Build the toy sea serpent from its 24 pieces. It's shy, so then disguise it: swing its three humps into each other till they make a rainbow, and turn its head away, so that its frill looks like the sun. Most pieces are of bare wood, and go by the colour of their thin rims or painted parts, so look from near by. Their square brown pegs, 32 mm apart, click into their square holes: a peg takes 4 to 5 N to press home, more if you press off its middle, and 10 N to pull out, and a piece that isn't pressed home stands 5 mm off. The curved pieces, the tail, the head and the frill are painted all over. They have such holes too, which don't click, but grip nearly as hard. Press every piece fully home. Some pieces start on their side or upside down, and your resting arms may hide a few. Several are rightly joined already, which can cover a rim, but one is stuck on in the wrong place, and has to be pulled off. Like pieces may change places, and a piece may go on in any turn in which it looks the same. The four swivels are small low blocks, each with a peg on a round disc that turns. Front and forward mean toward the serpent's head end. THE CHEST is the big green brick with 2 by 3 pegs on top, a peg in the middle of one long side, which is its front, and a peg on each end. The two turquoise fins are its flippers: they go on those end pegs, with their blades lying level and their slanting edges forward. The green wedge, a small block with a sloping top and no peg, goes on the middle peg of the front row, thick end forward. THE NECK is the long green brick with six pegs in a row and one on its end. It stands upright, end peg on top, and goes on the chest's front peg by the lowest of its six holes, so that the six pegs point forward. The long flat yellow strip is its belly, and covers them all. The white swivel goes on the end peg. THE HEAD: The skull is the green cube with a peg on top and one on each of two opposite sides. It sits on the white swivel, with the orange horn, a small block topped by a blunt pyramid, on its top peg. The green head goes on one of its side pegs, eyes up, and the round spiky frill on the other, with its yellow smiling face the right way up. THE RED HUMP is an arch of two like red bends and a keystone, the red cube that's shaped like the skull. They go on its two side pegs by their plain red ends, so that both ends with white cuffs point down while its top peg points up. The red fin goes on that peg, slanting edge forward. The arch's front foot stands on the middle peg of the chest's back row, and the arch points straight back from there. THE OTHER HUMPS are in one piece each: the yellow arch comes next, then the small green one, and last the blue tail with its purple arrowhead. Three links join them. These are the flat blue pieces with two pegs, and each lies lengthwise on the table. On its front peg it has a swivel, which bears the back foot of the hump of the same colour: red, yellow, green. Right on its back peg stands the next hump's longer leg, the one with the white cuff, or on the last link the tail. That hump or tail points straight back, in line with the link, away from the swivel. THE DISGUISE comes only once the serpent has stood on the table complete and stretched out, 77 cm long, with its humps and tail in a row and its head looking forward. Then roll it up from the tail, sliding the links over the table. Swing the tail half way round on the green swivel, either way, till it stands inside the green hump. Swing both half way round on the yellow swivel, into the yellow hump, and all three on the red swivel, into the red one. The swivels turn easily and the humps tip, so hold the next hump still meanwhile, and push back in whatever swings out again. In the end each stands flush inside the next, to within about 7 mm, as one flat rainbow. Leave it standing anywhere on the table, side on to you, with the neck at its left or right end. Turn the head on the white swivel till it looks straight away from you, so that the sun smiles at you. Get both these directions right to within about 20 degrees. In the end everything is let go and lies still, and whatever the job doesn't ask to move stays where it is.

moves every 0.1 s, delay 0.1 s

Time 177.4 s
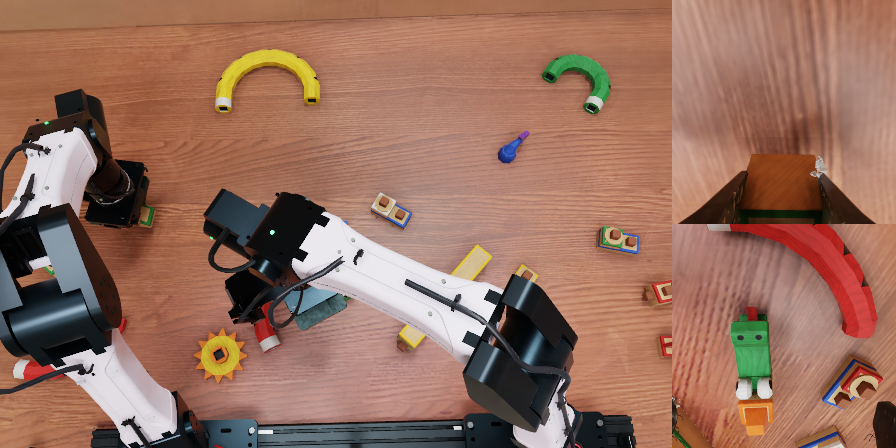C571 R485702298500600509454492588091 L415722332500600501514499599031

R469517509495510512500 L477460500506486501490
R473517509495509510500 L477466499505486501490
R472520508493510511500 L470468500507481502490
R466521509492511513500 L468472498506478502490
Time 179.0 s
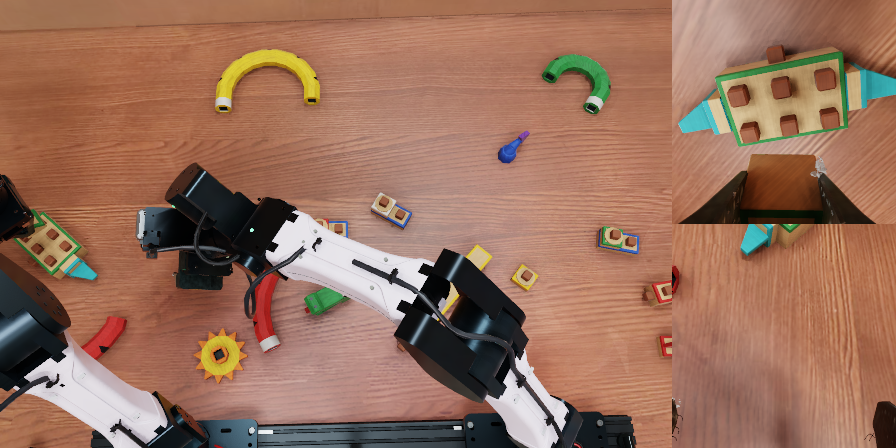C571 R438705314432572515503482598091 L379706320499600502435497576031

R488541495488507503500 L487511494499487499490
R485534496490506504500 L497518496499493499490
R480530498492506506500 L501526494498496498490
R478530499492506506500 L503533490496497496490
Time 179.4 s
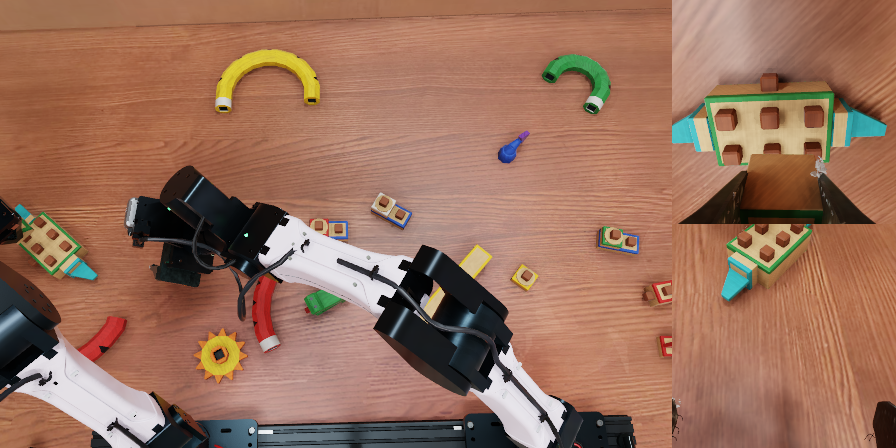C571 R431706316424563517512488598091 L375709319499600502426498567031

R470528502492508510500 L502522492497497497490
R462524507492510514500 L500512495498498498490
R472524505492509510500 L498504497
R475529504491509508500 L497503498
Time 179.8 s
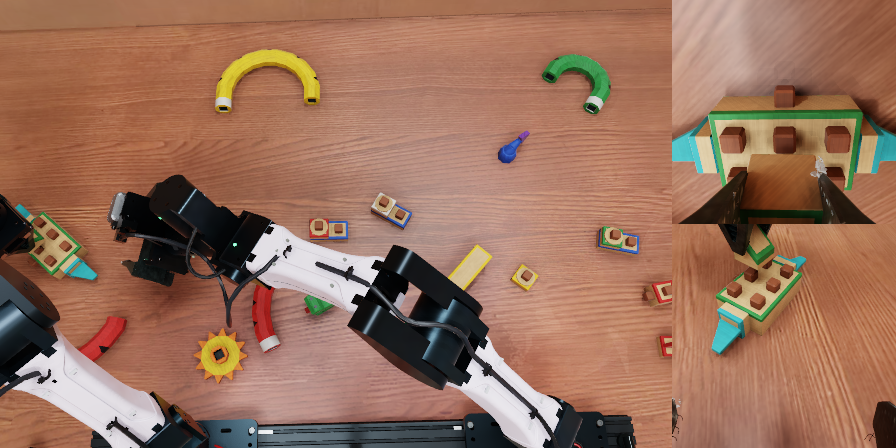C571 R419707318415549520520494598091 L376715317502600499425502567031

R475529506492509508500 L497503498
R474528507493510509500 L497503498
R478531505493509507500 L497503498
R483531504494508505500 L498503499
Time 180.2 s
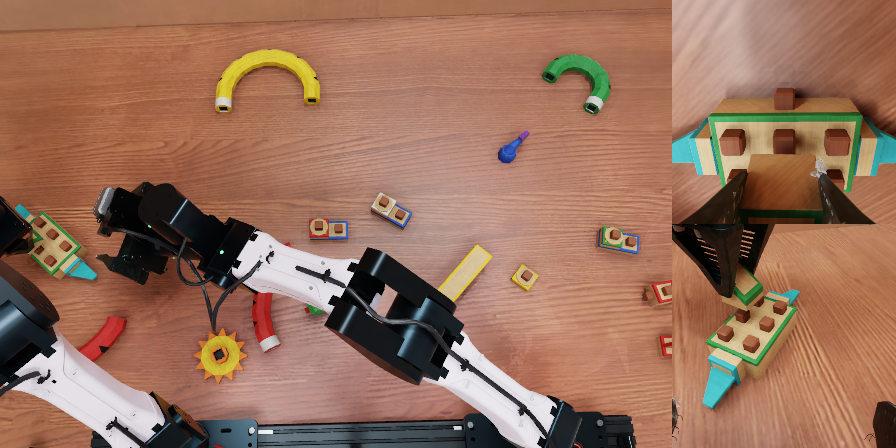C571 R412707320411540524526500597091 L376715317502600499425502566031

R486530505494507504500 L499502500
R488528505495506503500
R490527504495506502500
R490528502496505502500
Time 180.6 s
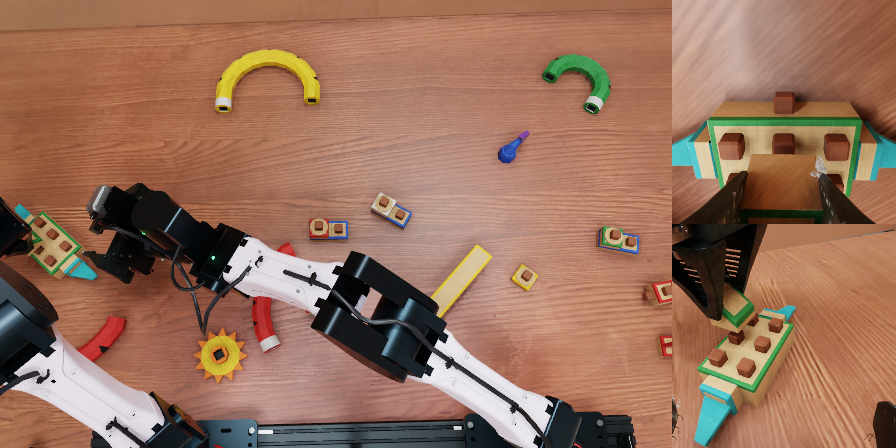C571 R407708321410534527531505595091 L375715316502600499425502566031

R490528501496505502500
R492529501496504501500
R497530500496504499500
R501528499497503497500
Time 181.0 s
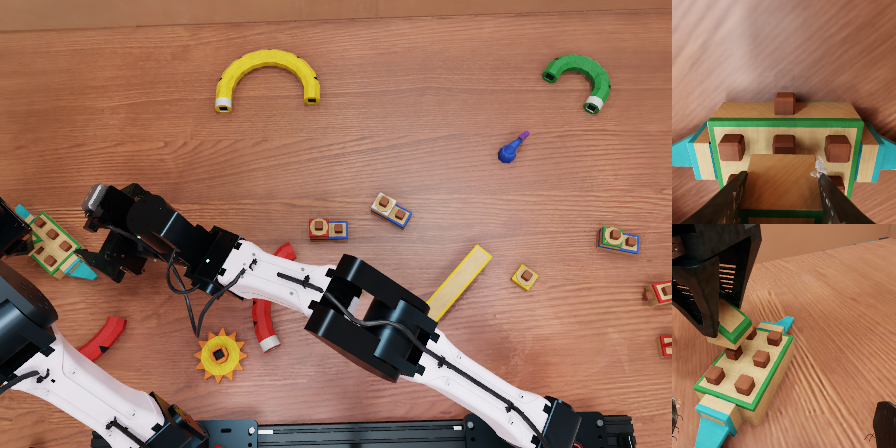C571 R404709322409530529533507594091 L375716316502600499424502566031

R502527498497503497500
R502527498498502497500
R501527498497502497500
R501528497497502497500
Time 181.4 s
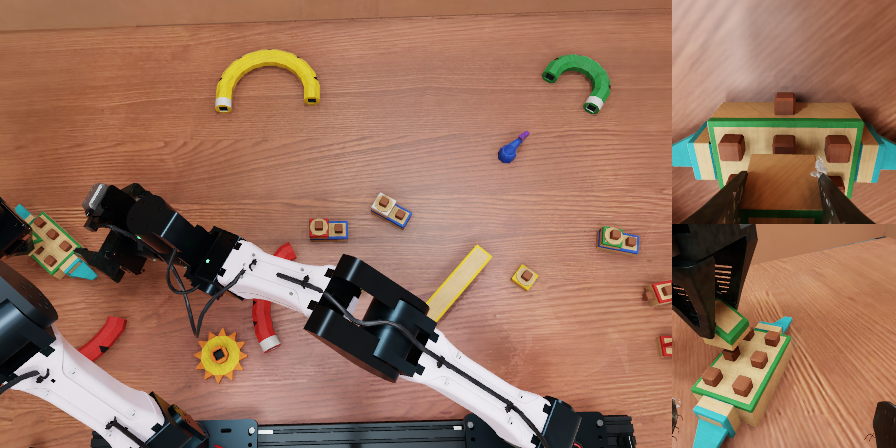C571 R404708322409529530534508594091 L375716316502600499424502565031

R502527497497502497500
R502527497498502497500
R502528497498502497500
R502529497497502496500
R502530497497502496500
R502529497497502496500
R502529497497502496500
R502529497497502496500
R502529497497502496500
R500500500500500500500 L500500500
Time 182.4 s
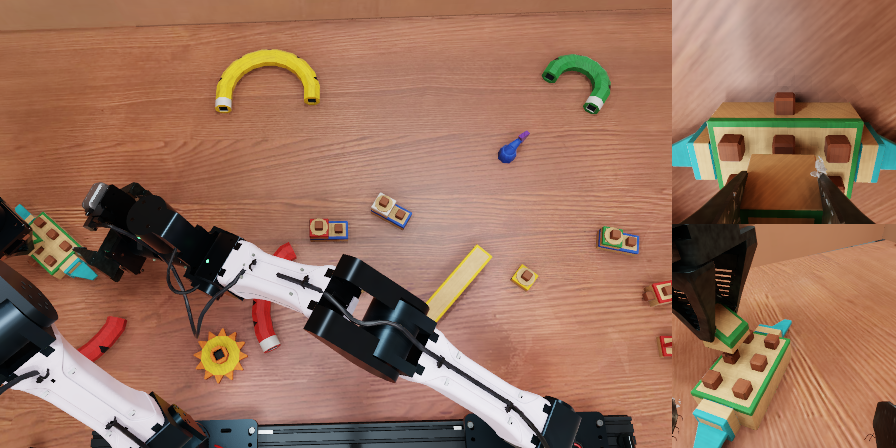C571 R404708323409529531534508594091 L375716316502600499424502565031

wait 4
R502515500499501498500
R503527499497501496500
R504536498497502495500
R504542498496502494500
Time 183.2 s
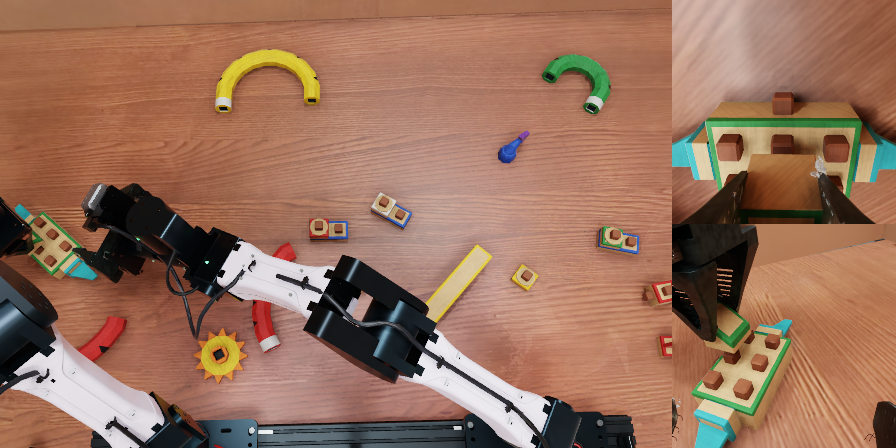C571 R404709322409529531534508594091 L375716317502600499424502565031

R505544498496502494500
R505541497496502494500
R504532497497502496500
R504526497498501496500
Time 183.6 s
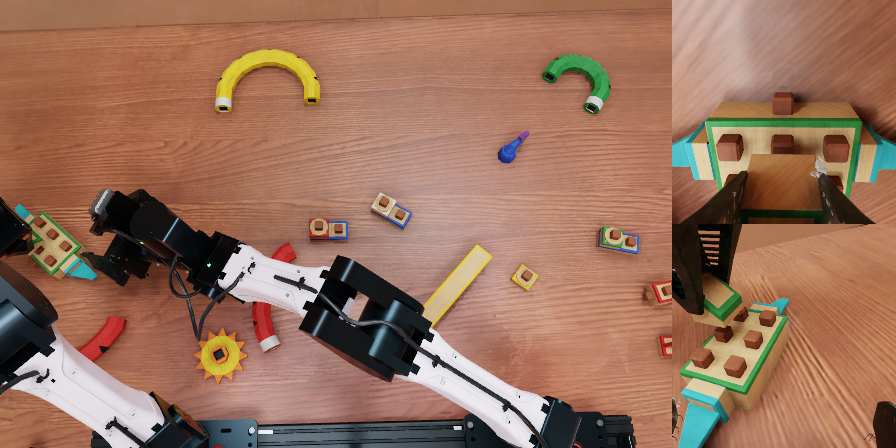C571 R404715322411532531536509593091 L375716317502600499424502565031

R502514497499500498500
R501503498500500499500
R501503497
R501504497
R501504497
R501504498
R501504498
R501504498
R501504498
R501504498
R501504497
R501504498
R501504498
R501503499
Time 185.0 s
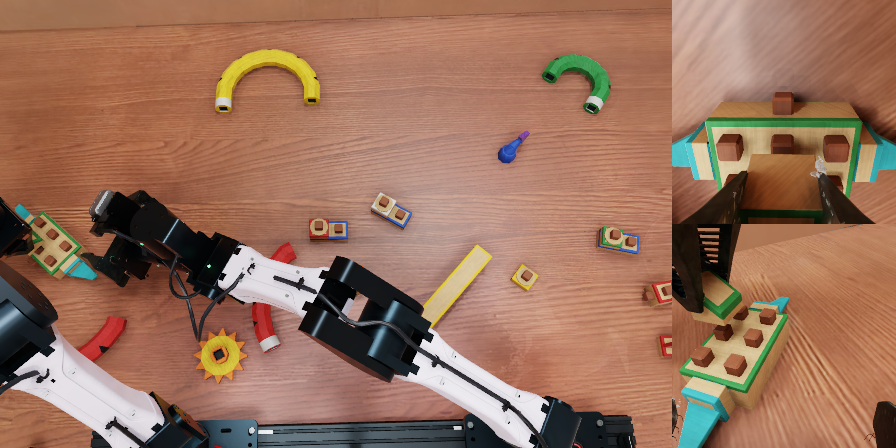C571 R404715322411532531536509593091 L375716317502600499424502565031

R502503499
R502503499
R502503499
R501502499
R501502499
hold
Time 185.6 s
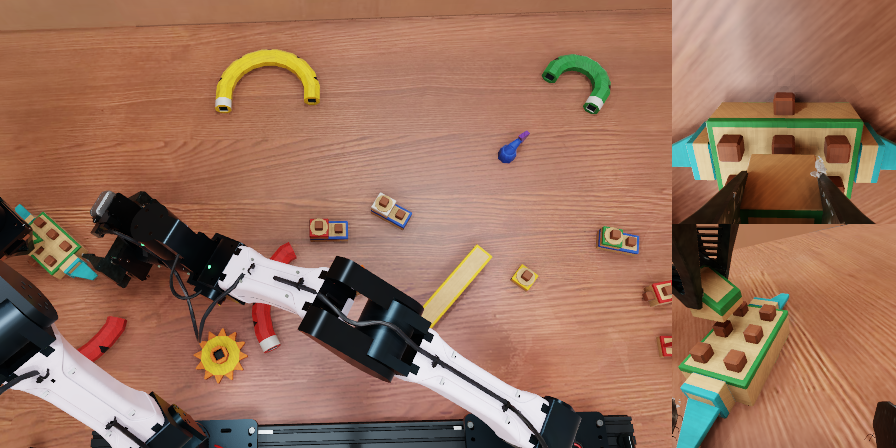C571 R405716322411533531536509593091 L375716316502600499424502565031

hold
hold
hold
hold
R500497501
